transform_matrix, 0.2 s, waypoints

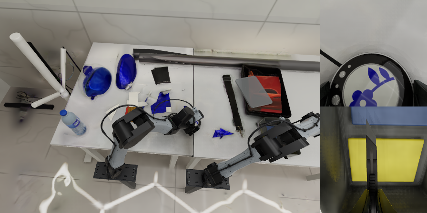R 182 -585 71, -3 0 -100, 3 -100 0, 10. L 294 -161 26, 43 -60 -67, -83 -56 -4, 84. Camera -137 0 931, 50 3 -87, 8 -100 0
right matrix: 0.999 0.031 -0.026 0.182 0.031 -1.000 0.001 -0.585 -0.026 -0.002 -1.000 0.071; gripper: 0.010
left matrix: 0.351 -0.831 0.432 0.294 -0.574 -0.555 -0.602 -0.161 0.740 -0.036 -0.672 0.026; gripper: 0.084

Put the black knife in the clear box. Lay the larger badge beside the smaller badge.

right matrix: 0.999 0.032 0.000 0.188 0.032 -0.999 -0.006 -0.591 0.000 0.006 -1.000 0.037; gripper: 0.000
left matrix: 0.338 -0.821 0.459 0.298 -0.555 -0.568 -0.608 -0.165 0.760 -0.050 -0.648 0.020; gripper: 0.073
